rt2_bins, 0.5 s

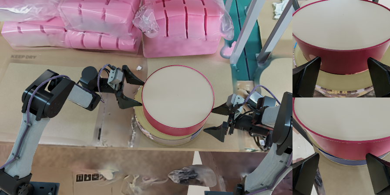R 292 -279 113, 32 92 -22, 93 -35 -12, 87. L 389 -11 128, -9 -99 5, -100 9 -1, 87. Camera -86 -83 987, 47 5 -88, 5 -100 -3

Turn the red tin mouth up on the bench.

0 124 140 138 143 128 139 0 114 117 133 127 124 116 0
